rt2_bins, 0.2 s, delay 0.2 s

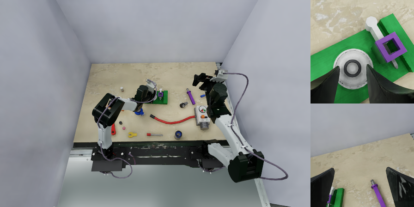R 365 -268 308, 100 -2 -1, -2 -96 -28, 88. L 415 32 35, 72 -47 -50, -55 -84 0, 44. Camera -163 8 966, 48 0 -88, -1 -100 -1

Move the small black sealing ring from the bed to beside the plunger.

0 128 128 128 128 128 128 0 128 128 126 128 128 128 125
